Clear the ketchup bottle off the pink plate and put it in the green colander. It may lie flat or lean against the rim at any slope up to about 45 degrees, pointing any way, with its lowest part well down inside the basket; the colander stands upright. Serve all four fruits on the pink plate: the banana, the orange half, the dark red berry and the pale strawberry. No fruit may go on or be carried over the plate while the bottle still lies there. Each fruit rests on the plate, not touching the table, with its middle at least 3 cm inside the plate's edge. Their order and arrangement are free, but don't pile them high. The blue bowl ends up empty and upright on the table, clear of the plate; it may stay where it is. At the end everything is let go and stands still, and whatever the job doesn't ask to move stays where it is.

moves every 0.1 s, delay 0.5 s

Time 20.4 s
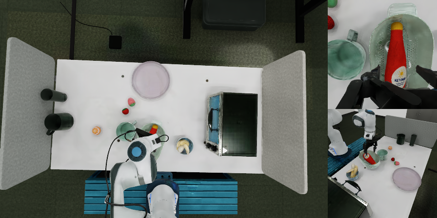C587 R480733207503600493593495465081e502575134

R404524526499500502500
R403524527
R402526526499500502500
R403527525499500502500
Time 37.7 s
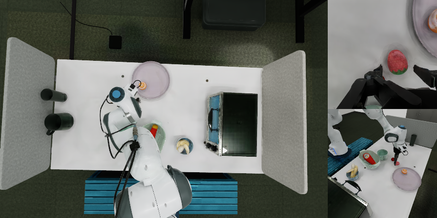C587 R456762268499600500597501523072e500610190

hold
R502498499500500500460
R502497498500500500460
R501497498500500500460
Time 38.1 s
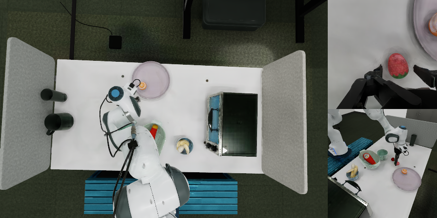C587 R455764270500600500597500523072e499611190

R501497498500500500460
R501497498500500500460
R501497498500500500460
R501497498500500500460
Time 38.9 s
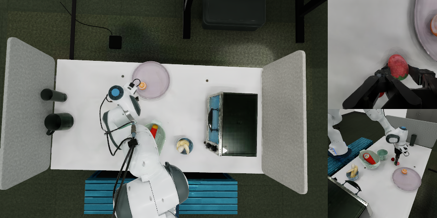C587 R455764270500600500597500523040e499612191

R501484497
R501471497
R514454507
R527443515
R547453528
R560468538499499503490
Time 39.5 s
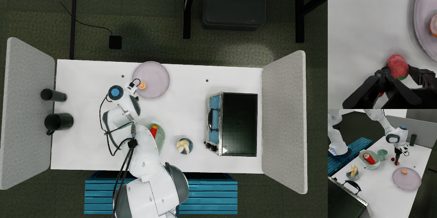C587 R456763270500600500597500523040e500611190

R567487547499499504490
R567501553498498504490
R565511557498498504490
R561517560499498505490
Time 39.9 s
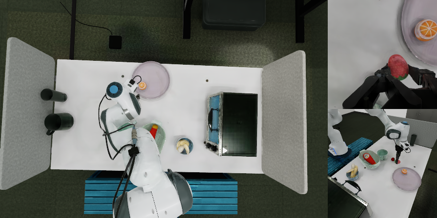C587 R463749274503600501598497522040e503606187

R552530558499498505490
R545541554499498505490
R525550539499498505490
R506554526500498505490
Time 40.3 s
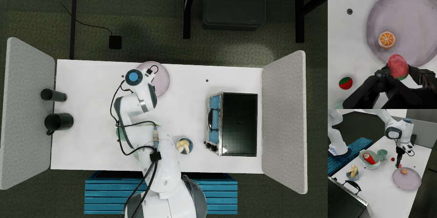C587 R489742286504600500598496521040e511606187

R494548513500498504490
R489539508501498504490
R491524509501498503490
R493514511502498502490
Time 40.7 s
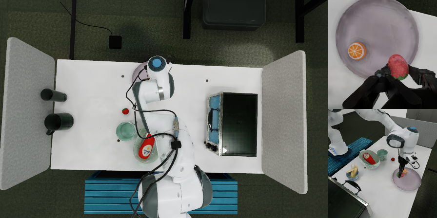C587 R507748299504600500598496521040e517616193

R494509512502498502490
R494508512502498502490
R495509511502498502490
R495510510502498502490
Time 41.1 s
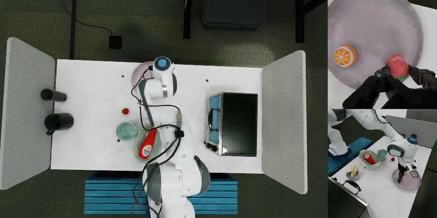C587 R507759299502600498598499521040e518624197

R495510509502498502490
R496509507
R497506505
R498502503
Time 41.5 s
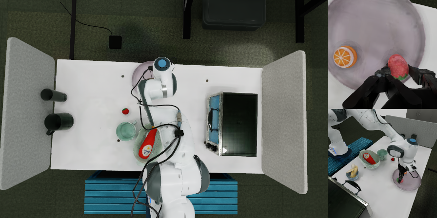C587 R507759299502600498598499521040e518625198

hold
R500497500
R500497498
R500498497
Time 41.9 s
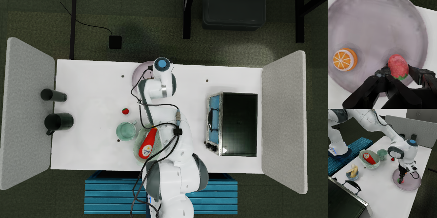C587 R506762301500600500597500523040e518627198

R500498497
R500498497
R500498497
R500498497
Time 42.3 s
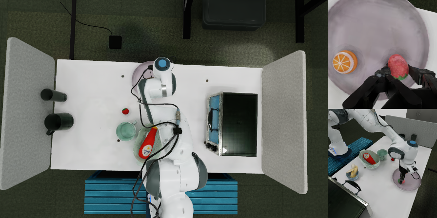C587 R506762302500600500597500523040e518628199

R500498497
R500498497
R500498497
R500498497
R500499497
R500499497
R500499497
R501499498
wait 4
R501501500499500500525
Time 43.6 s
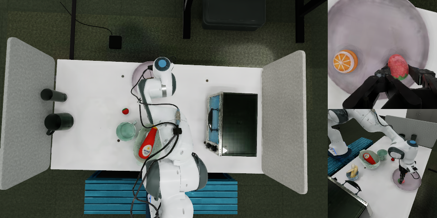C587 R506762302500600500597500523040e518628199

R501500500499500500525
R501500500500500500525
R500500502500500500521
R500500502500500500507
hold
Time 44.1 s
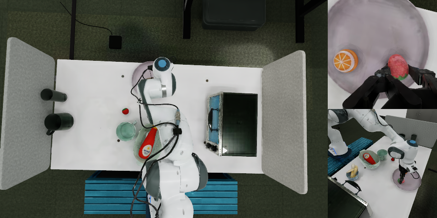C587 R506762302500600500597500523040e518627199

hold
hold
hold
hold
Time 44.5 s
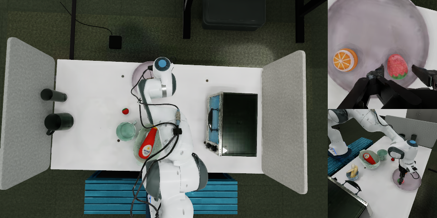C587 R506762301500600499597500523065e518627199

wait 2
R499488501
R499474501
R491456494
R482442486
R462451467
R446466449
R435486435499501499508
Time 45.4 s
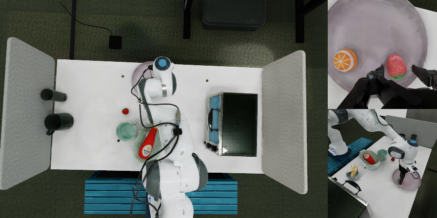C587 R506760302500600499597500523065e517626198

R431499430500502499508
R431505430501502499511
R434505432
R437503434502502499506
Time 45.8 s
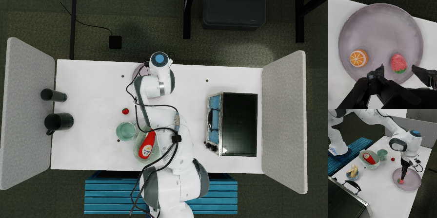C587 R498746299499600500597501524065e515617194

R438501436502502499500
R440500440502502499506
R443500443503502499500
R455499455503502499500
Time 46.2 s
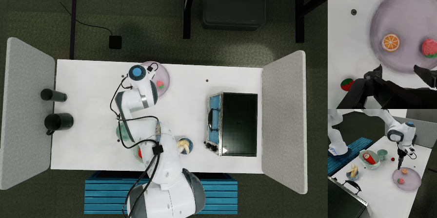C587 R475747281499600498597501525076e508607188

R467499465503502499500
R485497480503502499500
R497496491503502500500
R503496497503502500500
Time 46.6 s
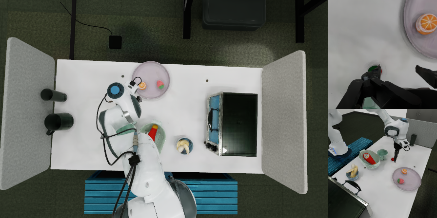C587 R454748263499600497597501524082e501601183

R504496499503502500500
R503497499503501500500
R503497498503501500500
R503497498
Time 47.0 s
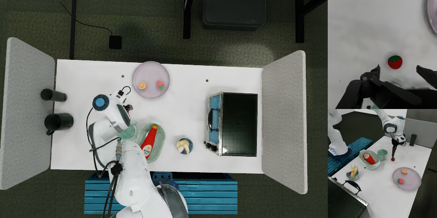C587 R445749254500600497597501524082e496599180

R503497498
R502497499
hold
hold
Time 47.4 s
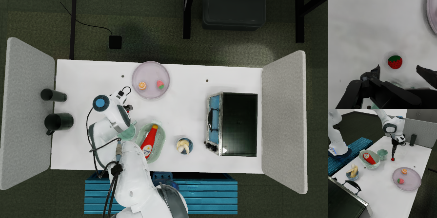C587 R445749255499600498597501523082e497599180

R499501501
R499502501
R499502501
R499502501
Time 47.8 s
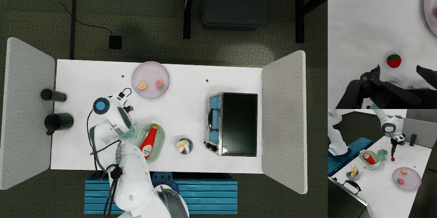C587 R446748254500600499597500523082e497597178

R499502501
R499502501
R499502501
R499502501
R499502501
R499502501
R499502501
R499502501
R499502501
R499502501
R499501502
R499500502
R499500502
R499500502
hold
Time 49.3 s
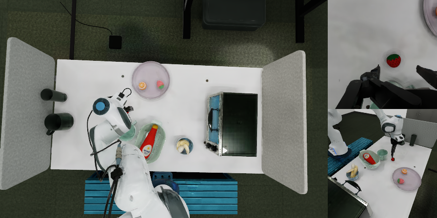C587 R446748254500600499597500523082e497597178

hold
hold
hold
hold
R498513502500500500496
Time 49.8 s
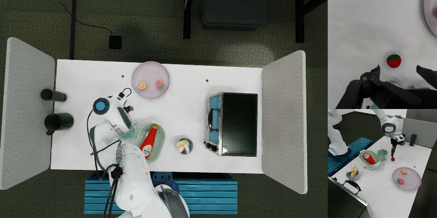C587 R446748254500600500597500523082e497597179

R496526505
R496537505500500500492
R497544504
R500540501
R503532499
R503517499501501498493
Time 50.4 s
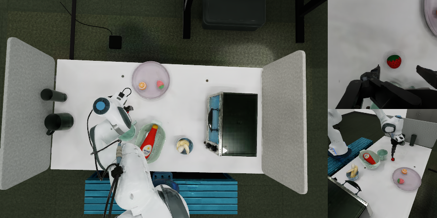C587 R445750254500600500597500524079e497599180

R503506501501501498493
R502499502502501498493
R502496503
R503497502
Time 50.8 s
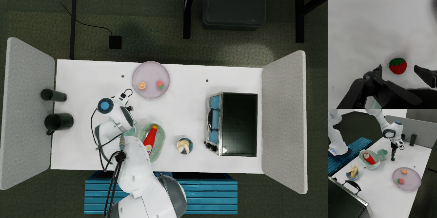C587 R445762254498600499597502524074e496605185

R504497501
R504497500
R503496500
R503496499
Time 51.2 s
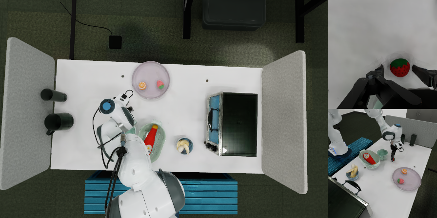C587 R444764254498600499597502524067e495607187

R503495499
R503496498500500500460
R503498497499500500460
R502500495499500500460
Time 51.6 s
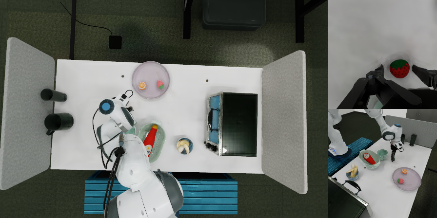C587 R445765254500600500597500523067e494607186

R502501495499500500460
R502501496499500500465
R501500497499500500465
R501500499499500500465
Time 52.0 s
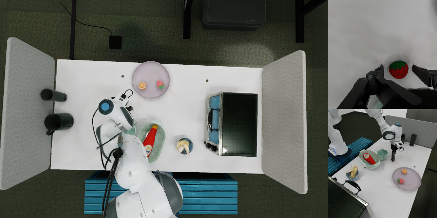C587 R445764255500600501597500523052e494607186

hold
hold
hold
hold
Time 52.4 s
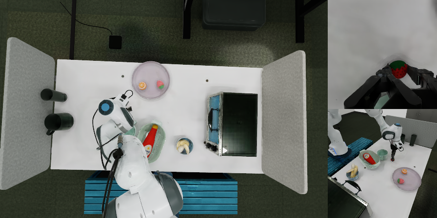C587 R445764254500600500597500523036e494606186

R498485499
R498471500
R513459513500489501490
R528451526500478501490
R546461540499465502490
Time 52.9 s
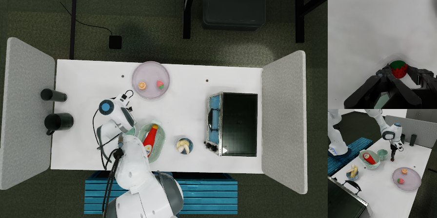C587 R446764254501600500597500523036e495606185

R557474551499458502490
R560488557499454502490
R558498561499452502490
R554506563499451502490
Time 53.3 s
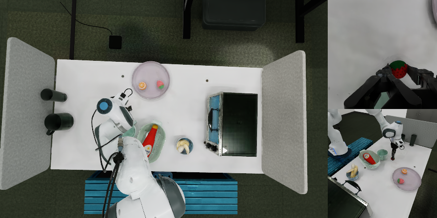C587 R449755257502600500595498531036e498603183

R551510565499451502490
R545523563499455503490
R541534559499459503490
R523545542500473503490
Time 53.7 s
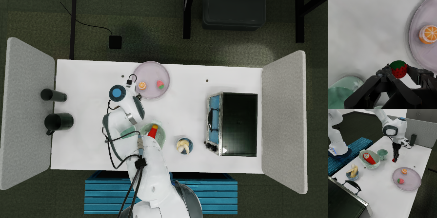C587 R470745270502600500573499569036e508601183

R507552527500484503490
R495548513500492502490
R490539508501495502490
R491525509502497501490
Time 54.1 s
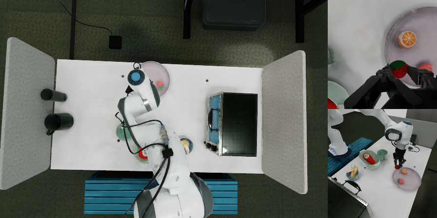C587 R489746286502600499533500594036e516609189

R493515511502497501490
R495509513503498501490
R495508513503498501490
R496508512502498501490
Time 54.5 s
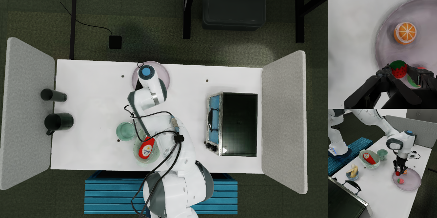C587 R492758288501600497522502597036e519617194

R496509511
R496509510
R496509508
R498507505
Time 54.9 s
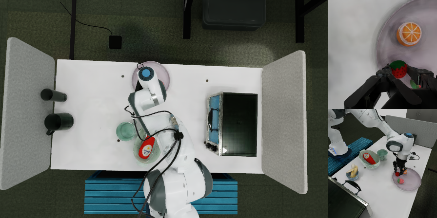C587 R492760288500600498522502598036e520619195

R500503503
hold
R502497500
R501497499
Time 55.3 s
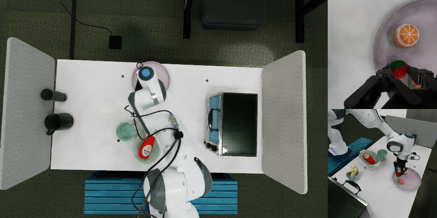C587 R491761290500600499520501598036e519621196

R501498498
R501498497
R501498497
R501498497
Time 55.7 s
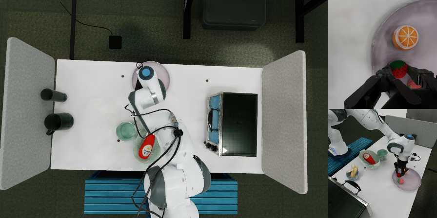C587 R490762292499600499520501598036e519623196

R501498497
R501498497
R501498497
R501498497
R501498497
R501498497
R501498497
R501498497
R501499497
R500499498
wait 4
